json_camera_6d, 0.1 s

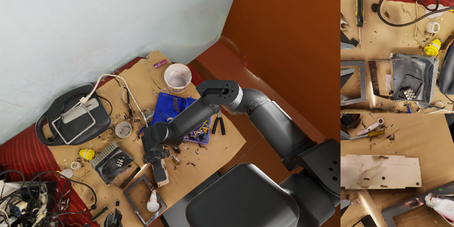R -63 216 928, 4 43 90, -96 28 -9, 83. L -231 417 791, -16 -31 94, 78 -62 -7, 29. Camera 1033, 0 -30 -95
{"right": {"position": [-0.063, 0.216, 0.928], "rotation": [0.287, 0.861, -0.420, -0.957, 0.278, -0.085], "gripper": 0.083}, "left": {"position": [-0.231, 0.417, 0.791], "rotation": [-0.606, -0.716, -0.345, 0.779, -0.623, -0.074], "gripper": 0.029}}

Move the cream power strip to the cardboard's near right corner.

{"right": {"position": [-0.065, 0.221, 0.928], "rotation": [0.287, 0.856, -0.430, -0.957, 0.278, -0.086], "gripper": 0.084}, "left": {"position": [-0.232, 0.417, 0.791], "rotation": [-0.606, -0.716, -0.346, 0.778, -0.624, -0.074], "gripper": 0.030}}
